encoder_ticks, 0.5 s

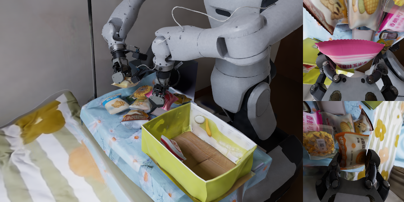R joints -17 -13 -10 -93 -97 -27 -32, 369 -279 120, 20 68 -71, 84 25 48, 75. L joints 6 -91 15 -82 1 28 -66, 308 -89 116, 1 -6 -100, -82 -57 3, 115. Camera 847 598 711, -48 -67 -57, -81 58 0
1851,1897,1938,994,949,1736,1685,75,2115,1010,2218,1114,2063,2371,1302,115

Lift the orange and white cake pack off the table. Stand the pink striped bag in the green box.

1800,1988,1934,846,1058,1925,1844,73,2089,1207,2124,939,2020,2369,1348,113
